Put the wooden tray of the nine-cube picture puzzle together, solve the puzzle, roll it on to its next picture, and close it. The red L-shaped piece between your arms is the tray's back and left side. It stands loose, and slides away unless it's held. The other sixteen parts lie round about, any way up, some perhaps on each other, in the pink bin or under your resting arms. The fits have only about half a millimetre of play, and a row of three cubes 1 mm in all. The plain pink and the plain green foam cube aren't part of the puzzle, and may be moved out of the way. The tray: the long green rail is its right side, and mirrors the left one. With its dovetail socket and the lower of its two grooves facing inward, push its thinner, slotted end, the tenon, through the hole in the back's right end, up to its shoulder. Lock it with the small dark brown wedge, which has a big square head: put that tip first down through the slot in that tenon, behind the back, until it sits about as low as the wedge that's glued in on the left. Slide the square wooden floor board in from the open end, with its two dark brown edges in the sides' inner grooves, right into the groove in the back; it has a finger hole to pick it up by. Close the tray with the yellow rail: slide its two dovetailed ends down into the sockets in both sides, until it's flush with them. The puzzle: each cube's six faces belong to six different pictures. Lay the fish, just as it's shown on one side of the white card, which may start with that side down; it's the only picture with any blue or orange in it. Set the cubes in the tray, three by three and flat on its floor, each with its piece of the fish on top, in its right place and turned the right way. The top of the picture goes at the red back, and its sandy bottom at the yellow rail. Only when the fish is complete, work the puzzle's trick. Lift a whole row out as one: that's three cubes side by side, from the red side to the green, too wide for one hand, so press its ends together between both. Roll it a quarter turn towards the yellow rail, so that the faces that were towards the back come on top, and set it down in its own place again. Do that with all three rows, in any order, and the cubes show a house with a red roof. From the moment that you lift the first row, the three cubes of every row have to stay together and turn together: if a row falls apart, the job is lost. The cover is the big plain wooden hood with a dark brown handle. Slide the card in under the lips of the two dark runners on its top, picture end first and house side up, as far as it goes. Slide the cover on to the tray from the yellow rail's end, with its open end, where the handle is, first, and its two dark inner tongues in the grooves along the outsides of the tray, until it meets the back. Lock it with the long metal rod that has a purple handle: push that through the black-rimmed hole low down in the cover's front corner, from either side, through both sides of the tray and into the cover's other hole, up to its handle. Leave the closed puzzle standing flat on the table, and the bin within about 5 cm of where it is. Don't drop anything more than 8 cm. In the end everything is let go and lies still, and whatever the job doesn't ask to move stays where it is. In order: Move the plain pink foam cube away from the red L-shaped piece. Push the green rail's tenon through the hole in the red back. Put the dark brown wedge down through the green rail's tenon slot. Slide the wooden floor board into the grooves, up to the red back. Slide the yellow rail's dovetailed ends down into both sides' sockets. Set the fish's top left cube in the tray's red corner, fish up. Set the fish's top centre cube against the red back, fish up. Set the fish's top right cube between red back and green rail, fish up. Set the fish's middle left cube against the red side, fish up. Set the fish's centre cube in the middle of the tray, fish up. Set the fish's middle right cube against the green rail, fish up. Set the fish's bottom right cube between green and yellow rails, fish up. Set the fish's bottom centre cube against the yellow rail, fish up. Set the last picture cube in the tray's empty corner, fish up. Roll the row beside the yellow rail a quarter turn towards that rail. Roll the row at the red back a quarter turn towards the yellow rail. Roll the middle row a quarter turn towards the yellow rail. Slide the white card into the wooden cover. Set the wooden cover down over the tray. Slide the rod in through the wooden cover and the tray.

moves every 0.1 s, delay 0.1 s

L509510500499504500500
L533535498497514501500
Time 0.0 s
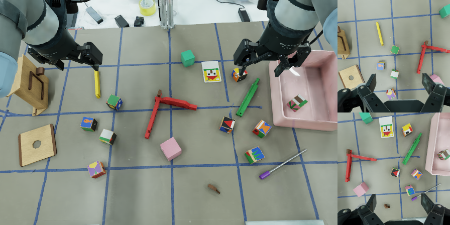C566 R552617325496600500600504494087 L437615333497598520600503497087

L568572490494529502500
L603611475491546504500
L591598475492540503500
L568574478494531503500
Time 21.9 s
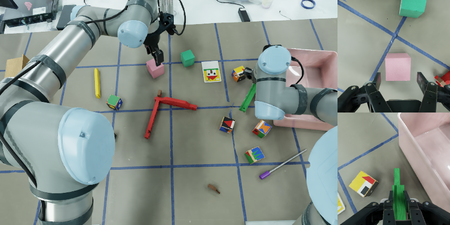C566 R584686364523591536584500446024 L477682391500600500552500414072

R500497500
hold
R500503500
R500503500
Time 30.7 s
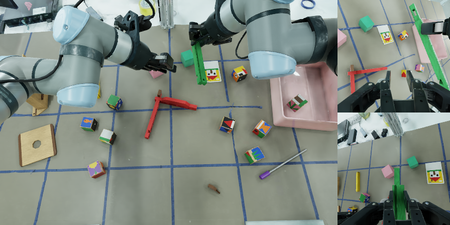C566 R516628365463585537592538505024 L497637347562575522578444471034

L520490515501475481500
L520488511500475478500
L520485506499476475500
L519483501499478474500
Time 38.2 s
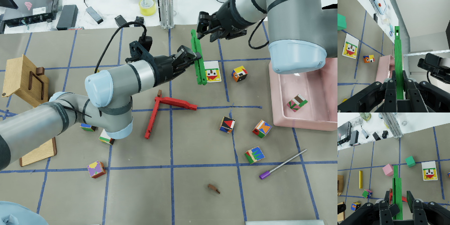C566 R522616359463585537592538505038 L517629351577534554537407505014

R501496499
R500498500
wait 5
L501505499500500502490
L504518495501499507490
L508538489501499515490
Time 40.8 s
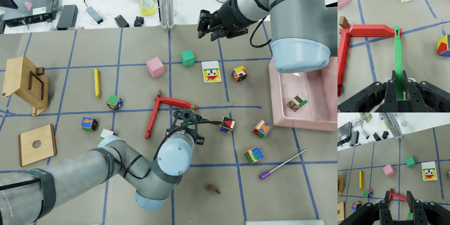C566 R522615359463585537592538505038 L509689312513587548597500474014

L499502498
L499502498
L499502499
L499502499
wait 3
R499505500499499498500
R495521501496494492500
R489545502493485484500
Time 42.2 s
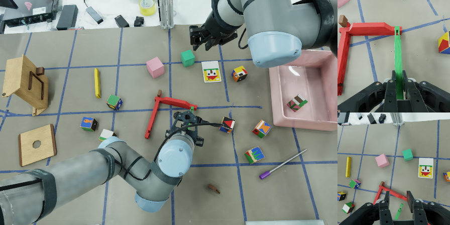C566 R517634359478595521596517524038 L508689311513587548596500474014

R475599484480453463500
R475598479477448463500
R476594475475445463500
R475593473472441462500
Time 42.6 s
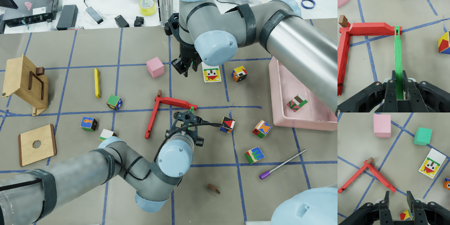C566 R511660355507600499578495562038 L508689311513587548596500474014

R476587472471441464500
R479574475474447468500
R483555481479459476500
R489536488486473484500
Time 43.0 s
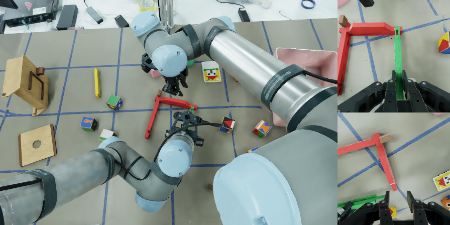C566 R505681348541590487537496593038 L508689311513587548596500474014

R493521493491484491500
R496511496495492495500
R498506498498496498500
R499503499
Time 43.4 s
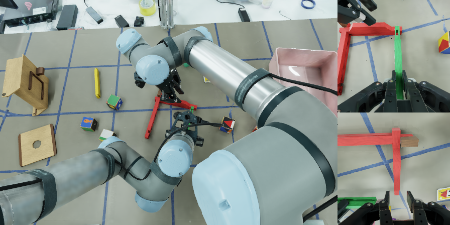C566 R504684347548587487527500596038 L508689311513587548596500474014

R499502500
R499502500
R499502500
hold
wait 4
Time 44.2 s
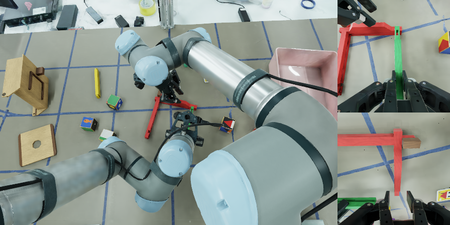C566 R504685347548587487526500596038 L508689311513587548596500474014

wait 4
R506510499
R516529496
R522539494
R520535494
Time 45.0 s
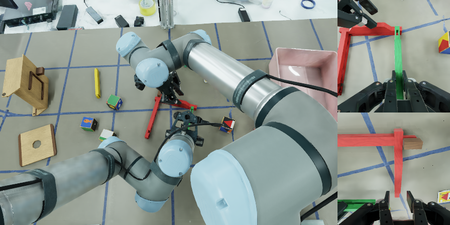C566 R506690346548587487526500596038 L508689311513587548596500474014

R515525495
R509515497
R505508498
R503504499
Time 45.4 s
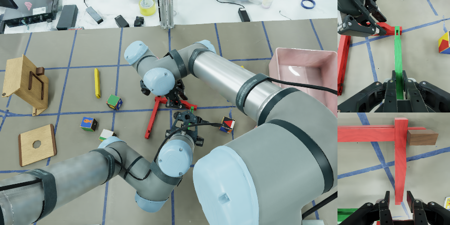C566 R509695345548587487526500596038 L508689311513587548596500474014

R502502500
R502501500
hold
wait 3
R500500500499500499462
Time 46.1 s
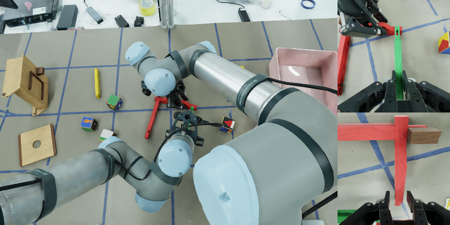C566 R509695345548587487526500596038 L508689311513587548596500474014

R500500500500500499462
R500500500500500500462
hold
R499500500500500500475
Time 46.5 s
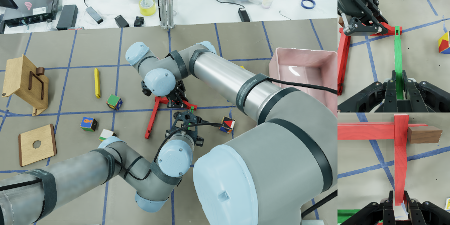C566 R509695345548587487526500596015 L508689311513587548596500474014

R499500500500500500484
R499500499500500500484
R499500499500500500484
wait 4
L500501500
L500502500
L500503500
L500503500
L500504500
L500505500
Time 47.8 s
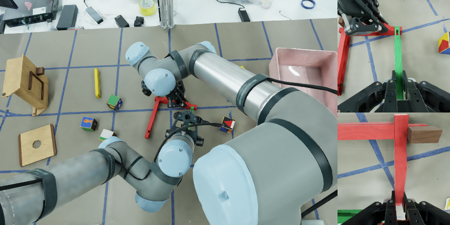C566 R509695345548587487526500596015 L508690311513587548596500474014

L500505500
L500506500
L500506500
L500506500
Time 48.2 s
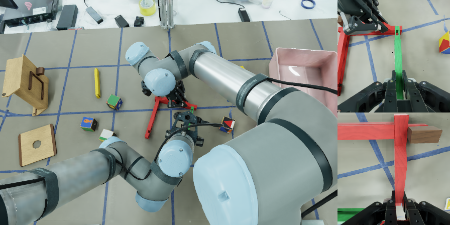C566 R509695345548587487526500596015 L509691311513587548596500474014

L500506500
L500505500
L500505500
L500505500
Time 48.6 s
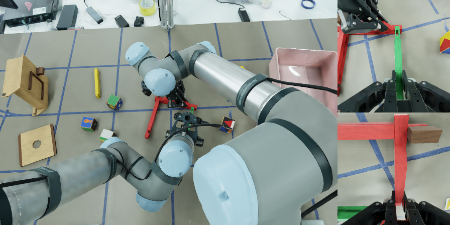C566 R509695345548587487526500596015 L509692311513587548596500474014

L500505500
L500505500
L500505500
L500505500
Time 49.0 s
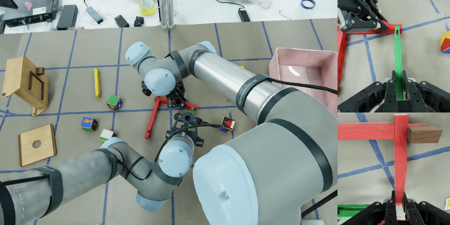C566 R509695345548587487526500596015 L509692312513587548596500474014

L500506500
L500505500
L500505500
L500505500
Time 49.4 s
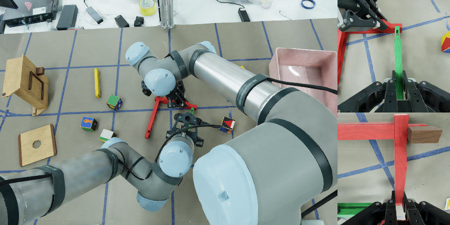C566 R509695345548587487526500596015 L509693312513587548596500474014

L500505500
L500506501
L500506501
L500506501
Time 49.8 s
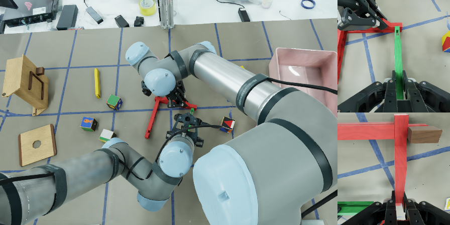C566 R509695345548587487526500596015 L509694312513587548596500474014

L500505501
L500505500
L500504500
L500505500
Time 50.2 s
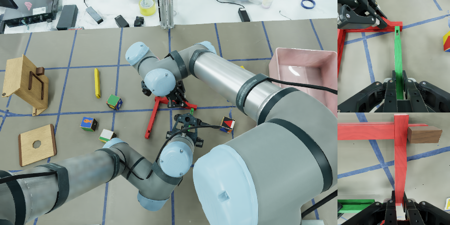C566 R509695345548587487526500596015 L509695312513587548597500474014

L500505500
L500505500
L500505500
L500505500
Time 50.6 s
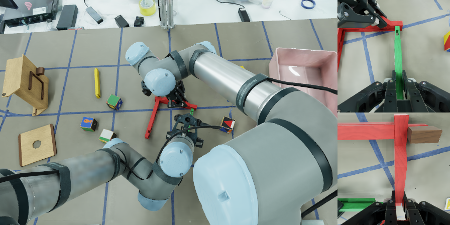C566 R509695345548587487526500596015 L509696312513587548597500474014

L500506501
L500505501
L500505501
L500505501
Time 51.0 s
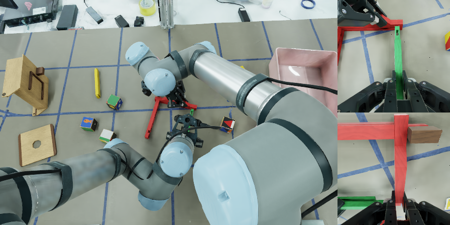C566 R509695345548587487526500596015 L509697312513587548597500474014

L500505501
L500505500
L500505500499500501490
L500505500
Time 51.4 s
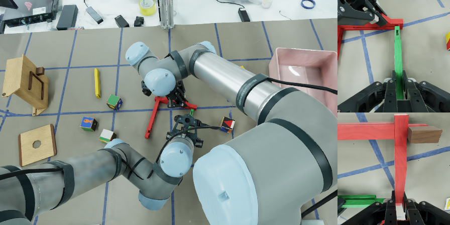C566 R509695345548587487526500596015 L509698312513587548597500474014

L500505500
L500504500
L500504500
L500504500
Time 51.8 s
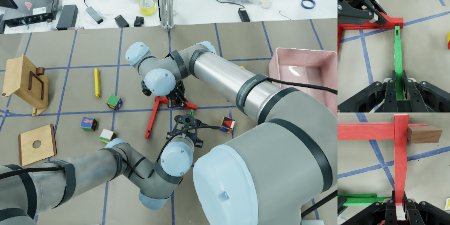C566 R509695345548587487526500596015 L509699312512587548597501474014

L500504500
L500503500
L500503500
L500503500
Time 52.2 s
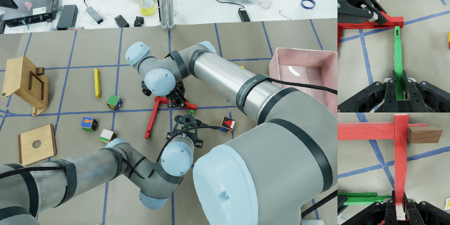C566 R509695345548587487526500596015 L509699312512587548597501474014

L500503500
L500504499
L500504499
L500504499
R500500500 L500500500
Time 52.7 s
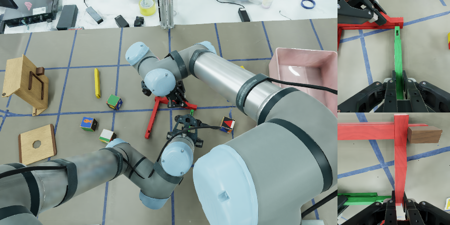C566 R509695345548587487526500596015 L509699313512587548597501474014

hold
hold
hold
hold
hold
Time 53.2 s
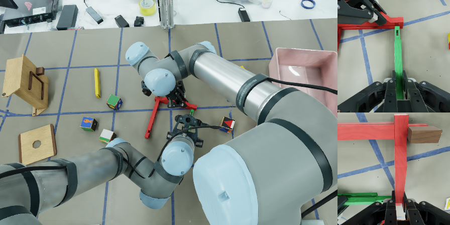C566 R509695345548587487526500596015 L509699313512587548597501474014

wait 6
L500500501
L501499502
L501499503
L501499503
L501499503
L500500502
hold
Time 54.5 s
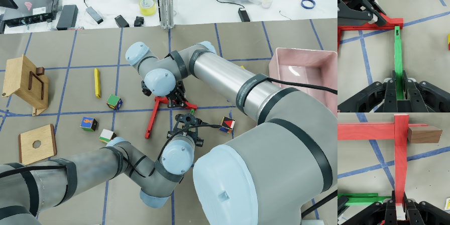C566 R509695345548587487526500596015 L509699313512587547597501474014

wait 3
L500501501
L501500502
L501500503
L501500504
L501500504
L501500504
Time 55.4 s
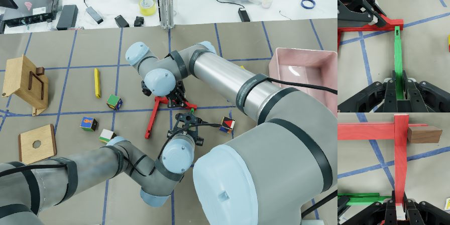C566 R509695345548587487526500596015 L509699314512587548597501474014

L501500504
L502500505
L502500505
L502500506
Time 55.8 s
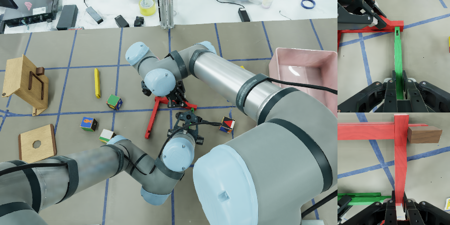C566 R509695345548587487526500596015 L510699315512587548597501474014

L502500506
L502500507
L502500508
L502500508
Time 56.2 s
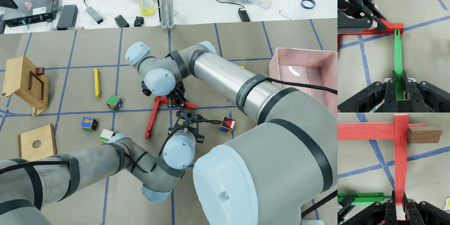C566 R509695345548587487526500596015 L510699317512587548597501474014

L502500509
L502500509
L502500508
L502500507
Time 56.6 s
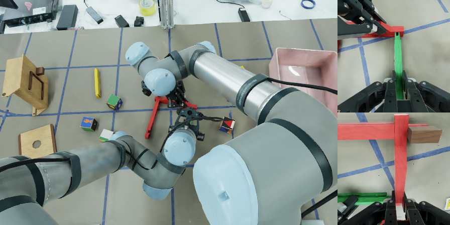C566 R509695345548587487526500596015 L511699319512587548597501474014

L502500507
L502500506
L502500506
L502500505
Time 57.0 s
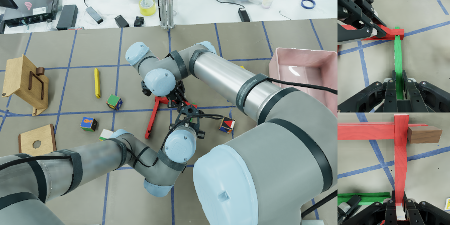C566 R509695345548587487526500596015 L511699321512587548597501474014

L501500505
L501500504
L501500503
L501500503
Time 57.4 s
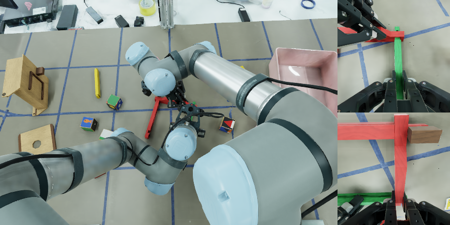C566 R509695345548587487526500596015 L511699322512587548597501474014

L501500503
L501500503
L501500503
L501500503
